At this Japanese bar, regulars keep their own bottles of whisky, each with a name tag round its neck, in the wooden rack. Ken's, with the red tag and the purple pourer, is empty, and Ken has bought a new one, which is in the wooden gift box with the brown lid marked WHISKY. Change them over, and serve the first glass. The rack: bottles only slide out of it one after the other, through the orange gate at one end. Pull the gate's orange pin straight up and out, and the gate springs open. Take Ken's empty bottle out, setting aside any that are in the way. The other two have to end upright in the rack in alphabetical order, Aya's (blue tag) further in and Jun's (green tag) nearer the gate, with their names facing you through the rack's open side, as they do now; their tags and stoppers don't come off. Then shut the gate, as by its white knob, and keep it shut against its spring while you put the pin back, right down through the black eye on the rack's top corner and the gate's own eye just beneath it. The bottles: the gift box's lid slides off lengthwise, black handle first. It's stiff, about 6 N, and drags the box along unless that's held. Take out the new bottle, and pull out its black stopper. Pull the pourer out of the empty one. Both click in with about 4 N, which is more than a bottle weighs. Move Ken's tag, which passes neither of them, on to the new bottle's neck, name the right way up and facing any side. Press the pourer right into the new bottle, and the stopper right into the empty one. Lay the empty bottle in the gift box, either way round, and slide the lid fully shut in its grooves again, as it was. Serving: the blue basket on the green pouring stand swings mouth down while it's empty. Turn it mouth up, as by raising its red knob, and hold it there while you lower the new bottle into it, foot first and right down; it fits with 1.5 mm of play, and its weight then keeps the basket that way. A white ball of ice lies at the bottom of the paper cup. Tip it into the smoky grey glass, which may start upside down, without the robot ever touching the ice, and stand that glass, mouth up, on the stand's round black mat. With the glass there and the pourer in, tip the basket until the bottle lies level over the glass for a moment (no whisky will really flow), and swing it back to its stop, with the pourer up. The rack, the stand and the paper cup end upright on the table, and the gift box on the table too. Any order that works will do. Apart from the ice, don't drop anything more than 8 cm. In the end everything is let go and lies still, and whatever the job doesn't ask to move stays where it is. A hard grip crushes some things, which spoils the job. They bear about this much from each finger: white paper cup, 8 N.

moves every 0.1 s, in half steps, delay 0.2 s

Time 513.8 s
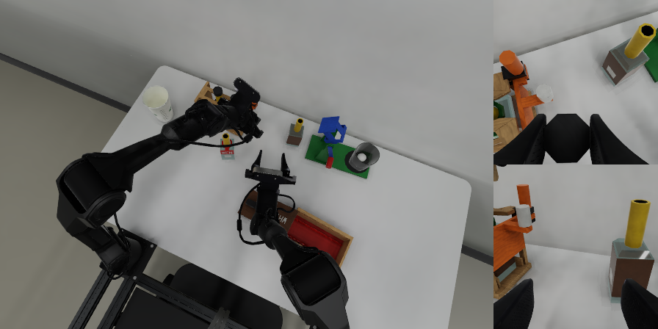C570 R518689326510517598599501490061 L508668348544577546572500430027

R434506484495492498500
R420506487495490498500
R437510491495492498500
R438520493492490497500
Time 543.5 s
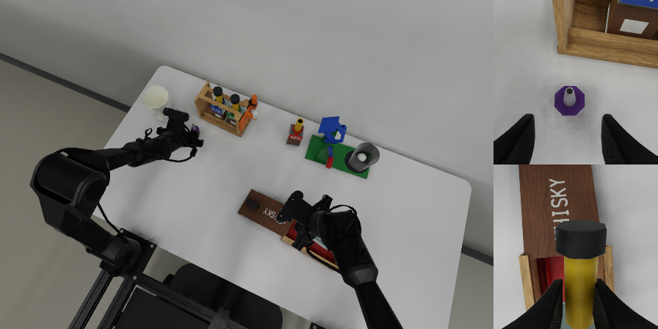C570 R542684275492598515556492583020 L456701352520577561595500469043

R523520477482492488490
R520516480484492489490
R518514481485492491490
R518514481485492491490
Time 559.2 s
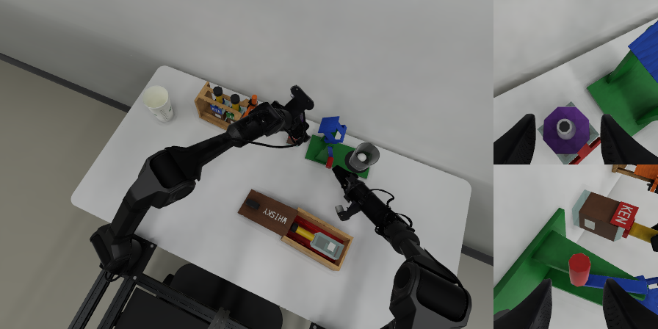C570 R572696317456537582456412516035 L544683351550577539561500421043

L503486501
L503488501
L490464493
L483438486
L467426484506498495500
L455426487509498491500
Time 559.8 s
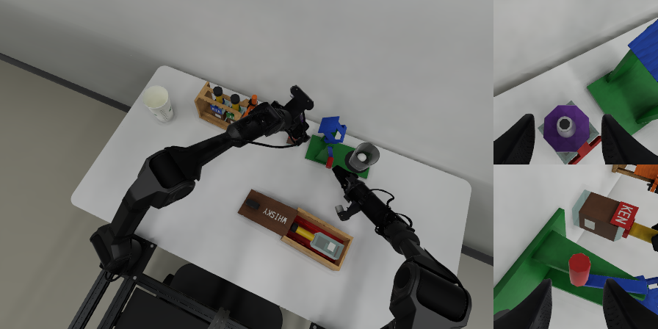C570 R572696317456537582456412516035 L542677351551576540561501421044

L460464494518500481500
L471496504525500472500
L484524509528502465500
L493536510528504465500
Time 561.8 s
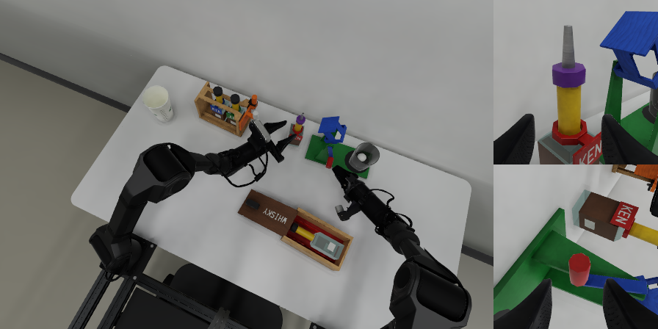C570 R572696317456537582456412516035 L536685347585500553553501415044

L499504503
L499504503
L499504503
L499504503
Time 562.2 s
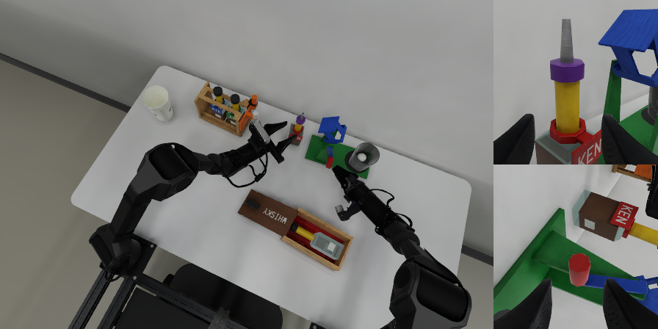C570 R572696317456537582456412516035 L537686347586498552552501414044

L499504503
hold
hold
hold
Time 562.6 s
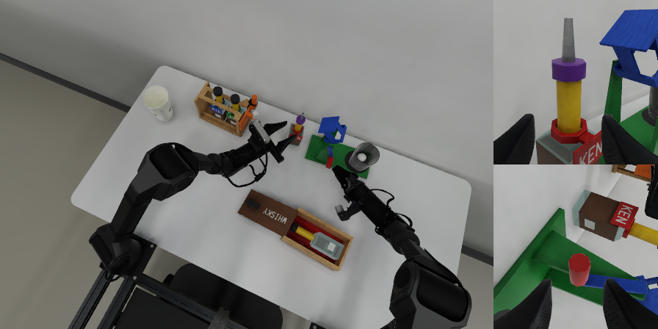C570 R572696317456537582456412516035 L537686347585498552552501415044

hold
R492506512
R485510524
R480516533
R475518537
R479520538 L517498508
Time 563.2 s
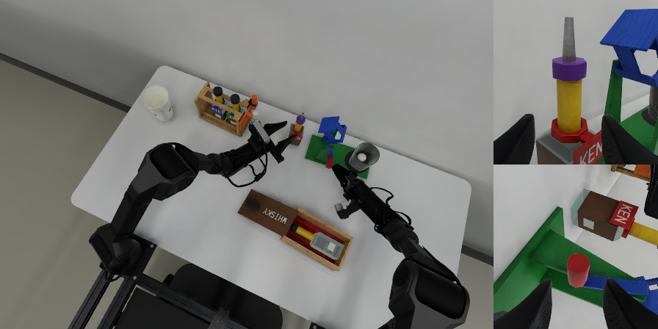C570 R570696320455536582456411515035 L537686347586498552552501414044

R483520536 L533496516
R491516524 L543498523
R497512512 L545504524
R500508504 L534508511
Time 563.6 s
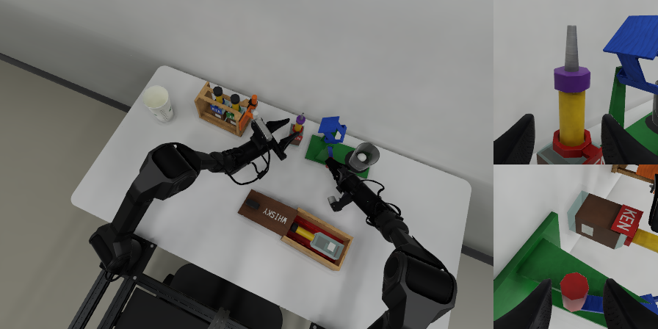C570 R567698325455536582456412514035 L541684351585495552552501415044

R501508502 L520510500
R501506502497502499464 L509510496
R500504500498502501464 L505508496
R500502500498502501480 L505506496
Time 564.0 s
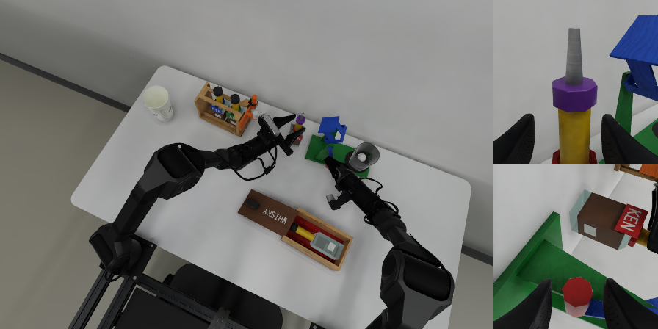C570 R567699326456537582456412516020 L544685352585496552552502415044

R498500501500500500482 L505504496
R498500501500500500482 L503502497
R500500500500500500483
L499498503499500498460
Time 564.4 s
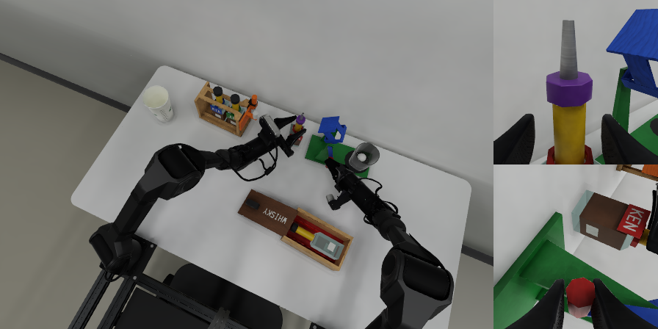C570 R567699326456537582455412516018 L544686352586498551552501414044

L499498503499500498460
L499500503499500498472
L499500503500500500481
L499500503500500500481
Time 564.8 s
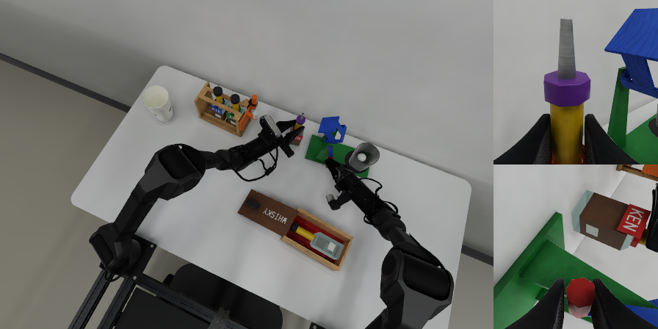C570 R567699326456537582455412516018 L544686352586498551551501414020

L498500501500500500481
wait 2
R518488492502500504490
R537476486501500508490
R547460482502500510490 L497470499
R550444480503500512490 L497440497502500499490
R540432482505500511490 L485410485505504502490
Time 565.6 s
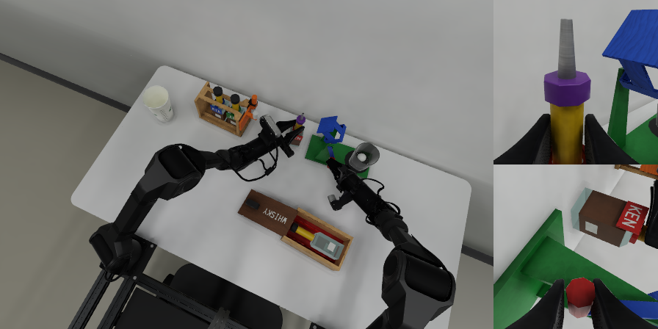C570 R570698325455536582458411516018 L544686352586498551552501414020

R530422484504500514490 L475380474512508501490
R512416492505500515514 L473348459523514503490
R498412496505498515500 L476332451531520506490
R489424500506498513500 L505350467532518508490
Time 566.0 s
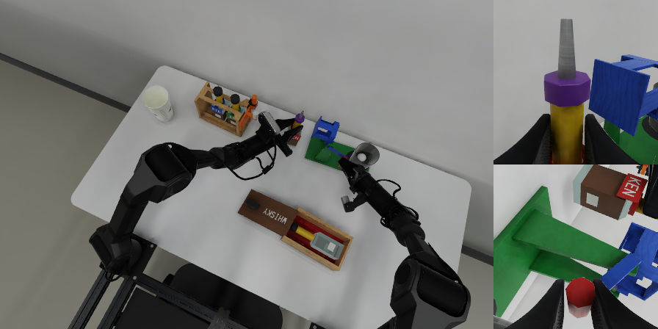C570 R576687323454532583464408516025 L541673348588504548548505412020

R485438500508496508491 L534376483530514509490
R480446500509494505491 L551394497527508508490
R482458499508494503495 L542418497521506504490
R482462499507494501500 L549428472516504497490
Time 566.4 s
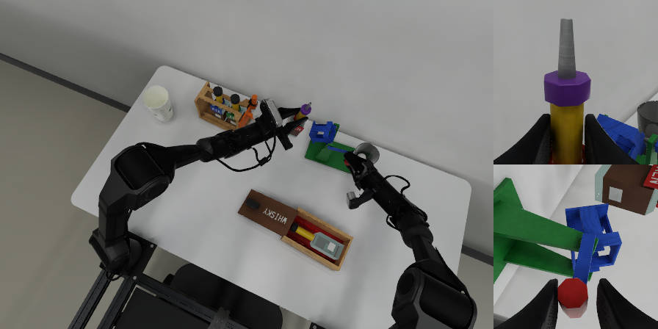C570 R575680324454529584469406515022 L545658347590505543541520411020

R483466501505496502500 L558438452513504494490
R483466501505496502500 L564440443511502495490
R483464501506496504500 L572450455510502493490
R484462503508496503500 L572458470508500492490
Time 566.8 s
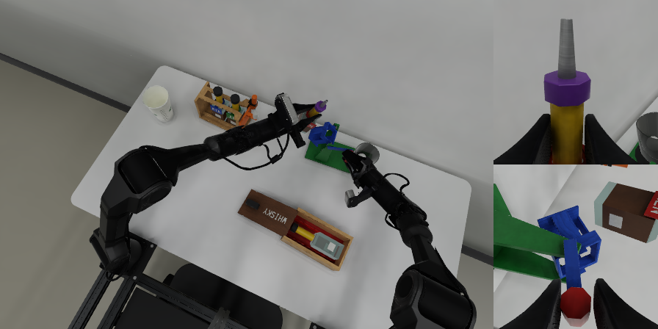C570 R572678324452528583471406515022 L554653341591505541539524411020

R488466503507498501500 L551464486508500492490
R492472501506498499500 L543470489506500493490
R496476500 L546468486505502491490
R499482498 L551466477506504489490
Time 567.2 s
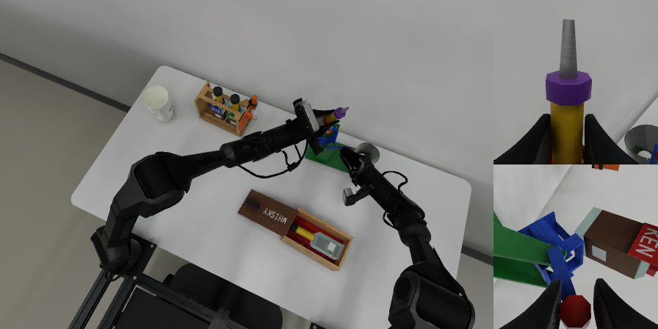C570 R570675325452526583472405513022 L562655341590507543540526412020

R501482497 L546460471505506487490
R501488497 L542458466505508487490
R501488497 L539460465503508488490
R499492498 L536462467503508488490
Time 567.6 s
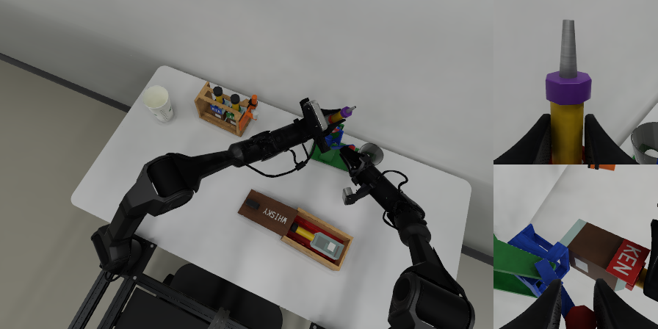C570 R570674325452526584471405513022 L567656342590507543540526412020

R499492498 L535464465503508488490
R497492497 L534466463503508488490
R497492497 L536468462501506488490
R493492499 L534468463501506488490
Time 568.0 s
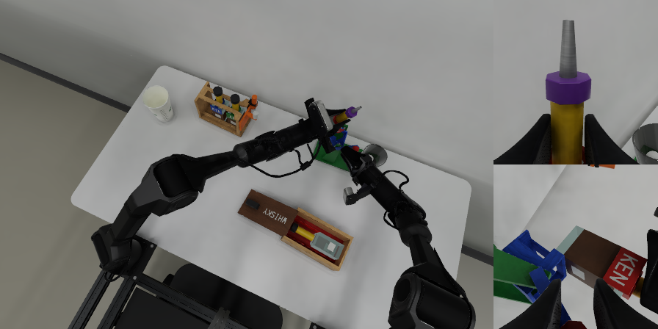C570 R571674325453526584471405513022 L569656342590507543540527412020

R491494500 L529468463501508488490
R491494500 L524468461501508488490
R491492500 L522468462499508487490
R491494500 L522468460501508488490
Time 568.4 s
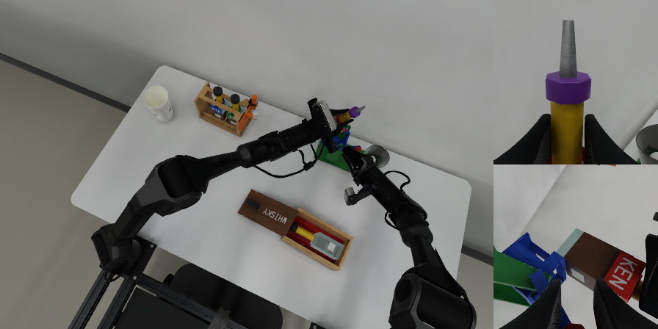C570 R572674325453526584471405513022 L571656342590507544540527413020

R491494500 L522468460501508488490
R491494500 L522468460501508488490
R493494499 L519468463500508489490
R493494499 L518470466499506487490
R494494501 L517472469497506488490
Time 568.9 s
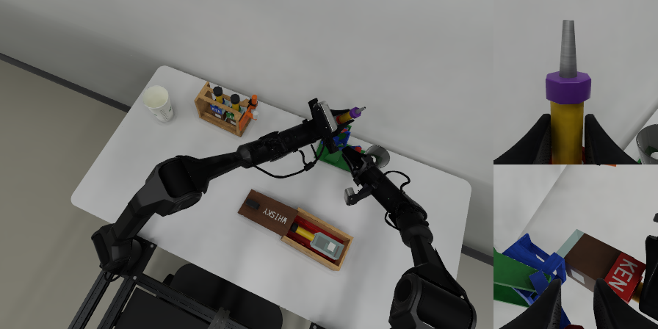C570 R572675324453526584471405513022 L571656341590506543540528413020

R494494501 L514472472498506490490
R496492502 L510476478499504492490
R499492503 L503484492499502494490
R499494503 L499488498
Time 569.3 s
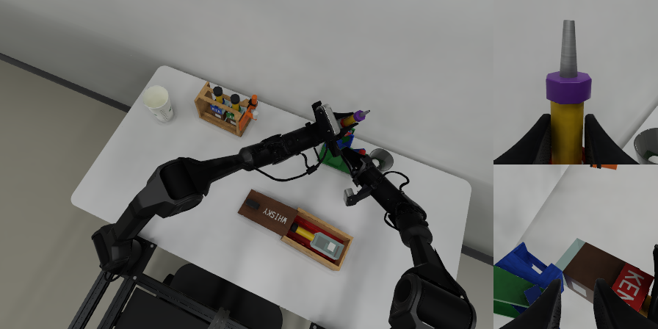C570 R571675324452526584471405513022 L573654338591504541539526412020

R499494503 L498490501
R499494503 L498492501
R499494503 L498494501
R499496503 L498494501
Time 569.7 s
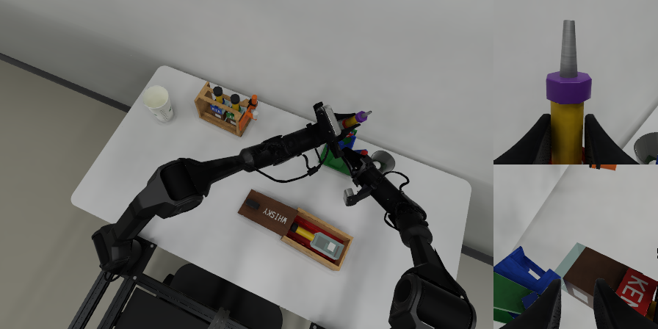C570 R571675324452526584471405513022 L574654337591503541539525411020

R499496503 L498494501
R499496503 L498494501
R501496502 L498496501
R503498501
R503498501
R504498500 L496502506
